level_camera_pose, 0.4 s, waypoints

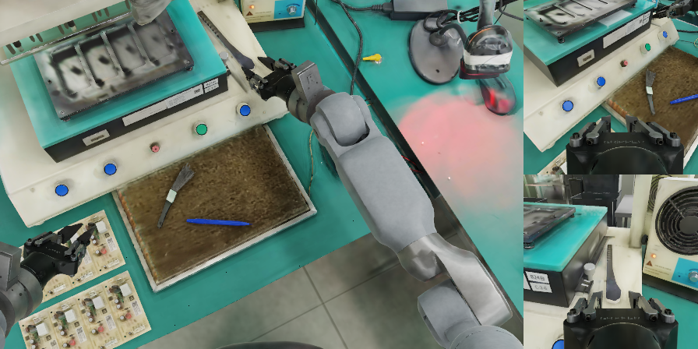R -20 948 617, -53 47 71, 80 0 60, 40. L -313 894 243, 22 72 66, 95 1 -32, 23. Camera 1037, 0 93 36, 100 0 0
R495737404447547571580500560040 L422724311522572566595501468023

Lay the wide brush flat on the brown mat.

R493740406448547571581500559000
